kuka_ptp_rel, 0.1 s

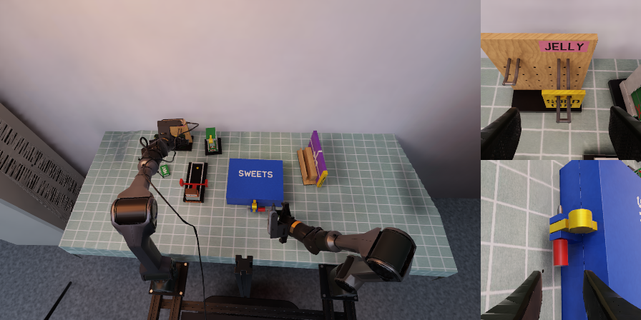R joints 53 83 -14 18 -28 -67, 203 -67 81, 56 53 -63, 76 -3 65, 29. L joints 5 102 -70 -23 17 22, 485 315 171, 71 -1 -70, 0 -100 2, 64. Camera -126 20 1053, 50 3 -86, 2 -100 -2

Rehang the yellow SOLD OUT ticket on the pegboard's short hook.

R: PTP_REL {A1 -0.37, A2 2.04, A3 -0.58, A4 -1.43, A5 -1.34, A6 1.01}
R: GRIP(28.6)
L: PTP_REL {A1 -0.13, A2 0.94, A3 -0.69, A4 0.26, A5 -0.18, A6 -0.38}
L: GRIP(63.0)
